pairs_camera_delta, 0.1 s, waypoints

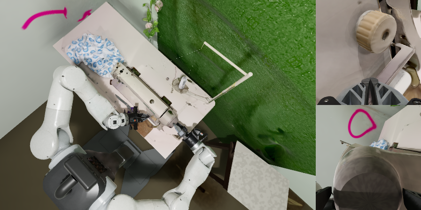R 107 122 965, -67 -72 17, 27 -2 96, 79. L -71 76 1045, 78 -4 63, -2 100 8, 0. Camera 1133, 1 -19 -98

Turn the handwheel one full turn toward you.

R: position x=-4 y=-1 z=+1 rotation rx=-0.3 ry=-0.8 rz=+0.1 grip=-11 | L: position x=-1 y=-1 z=+0 rotation rx=+0.2 ry=-0.2 rz=+0.1
